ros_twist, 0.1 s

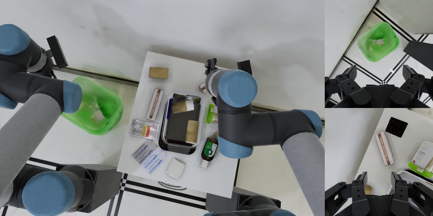R 395 -78 157, 32 9 -94, -87 -37 -33, 44. L 353 427 85, 0 0 -100, -84 -54 0, 85. Camera 125 27 1003, 19 3 -98, 16 -99 0

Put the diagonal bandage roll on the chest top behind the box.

right_twist: {linear: {x: -0.013, y: 0.014, z: -0.008}, angular: {x: -0.02, y: 0.01, z: -0.01}}
right_gripper: {position: 0.044}
left_twist: {linear: {x: 0.000, y: 0.000, z: 0.000}, angular: {x: 0.00, y: 0.00, z: 0.00}}
left_gripper: {position: 0.085}
